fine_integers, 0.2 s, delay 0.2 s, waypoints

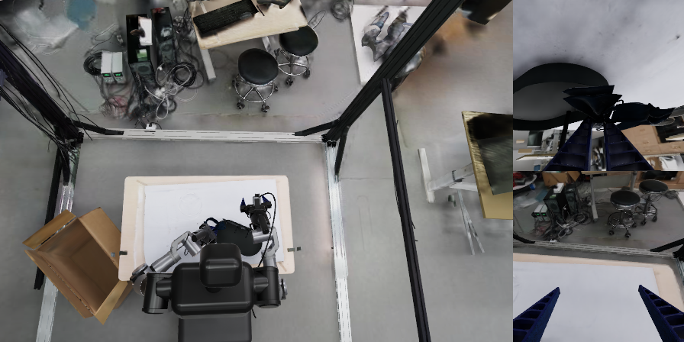R 449 -218 241, 83 13 -55, 14 -99 -2, 103. L 301 -15 89, 33 -41 -85, 82 56 5, 16. Camera 13 8 2152, 29 -13 -95, -4 -99 12
44880,-21778,24100,-26847,-1750,-14517,10340,30136,-1545,8942,12342,23018,-2917,1581

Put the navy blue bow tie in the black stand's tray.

44862,-21688,24085,-26852,-1875,-14525,10340,27201,-10218,7052,12366,22961,-2996,0
